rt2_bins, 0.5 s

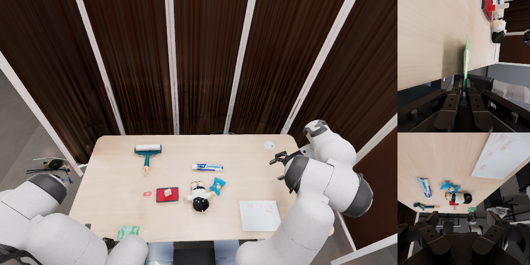R 457 -414 215, -16 81 -57, -98 -19 0, 85. L 174 360 32, 14 -89 -44, 6 -44 90, 5. Camera -105 19 1128, 67 -4 -74, -2 -100 3

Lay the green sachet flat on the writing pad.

0 128 128 128 128 128 128 0 158 102 176 128 129 127 255
